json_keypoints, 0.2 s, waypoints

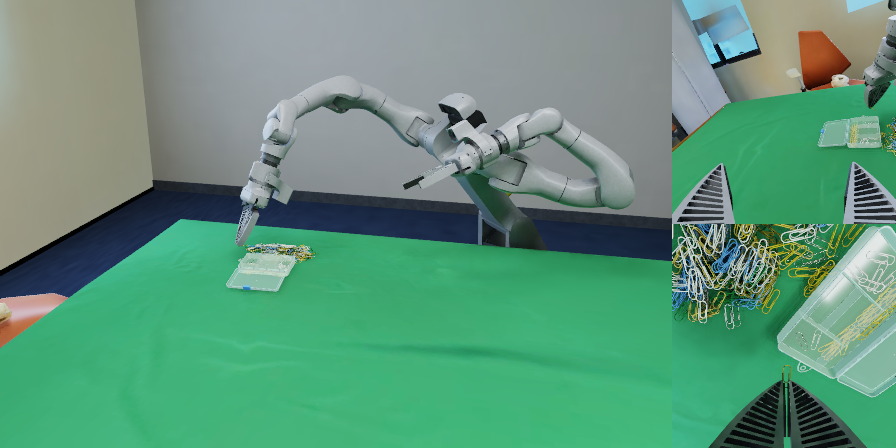R 691 -28 72, 43 14 -89, -13 99 9, 2. L 289 282 289, 93 -1 -36, -13 -94 -31, 119. Camera 1015 1689 754, -32 -88 -34, -94 34 0
{"right": {"points": [638.8, -44.2, 178.8, 692.1, -38.9, 70.8, 689.3, -16.8, 72.9]}, "left": {"points": [177.3, 283.6, 331.8, 280.3, 217.0, 267.1, 298.3, 347.9, 310.1]}}

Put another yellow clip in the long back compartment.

{"right": {"points": [638.8, 9.9, 174.2, 692.6, 7.5, 66.5, 695.4, 27.1, 69.3]}}
